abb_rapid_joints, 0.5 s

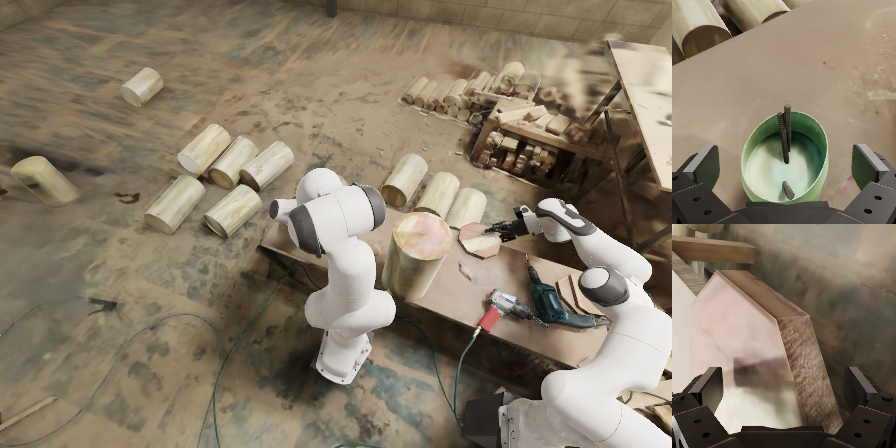R joints -13 73 31 -61 20 111 -74, 688 -97 11, -26 73 -63, 22 -59 -78, 77. L joints 25 4 22 -146 -69 129 93, 394 556 137, 57 -42 -70, -59 -81 1, 85. Camera -280 228 1181, 52 24 -82, 41 -91 -1
T_ROB_R: MoveAbsJ [-13.2,72.5,30.5,-60.5,19.9,110.6,-73.8], vmax, fine, tool0;
T_ROB_R: g_MoveTo 77.2;
T_ROB_L: MoveAbsJ [25.0,3.7,22.1,-145.9,-68.8,129.4,93.4], vmax, fine, tool0;
T_ROB_L: g_MoveTo 84.9;

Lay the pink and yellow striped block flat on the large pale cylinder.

T_ROB_R: MoveAbsJ [-17.6,71.6,34.0,-62.8,23.9,107.5,-77.9], vmax, fine, tool0;
T_ROB_R: g_MoveTo 62.4;
T_ROB_L: g_MoveTo 84.6;
